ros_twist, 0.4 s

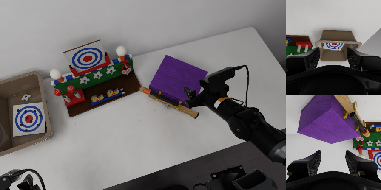R 335 -255 201, 79 10 -61, -12 99 1, 56. L 201 332 209, 61 12 -78, -16 99 3, 56. Camera 130 -7 767, 37 -11 -92, -30 -96 0

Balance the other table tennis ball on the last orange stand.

right_twist: {linear: {x: -0.088, y: -0.078, z: 0.013}, angular: {x: -0.01, y: 0.20, z: -0.26}}
right_gripper: {position: 0.056}
left_twist: {linear: {x: 0.000, y: 0.000, z: 0.000}, angular: {x: 0.00, y: 0.00, z: 0.00}}
left_gripper: {position: 0.056}
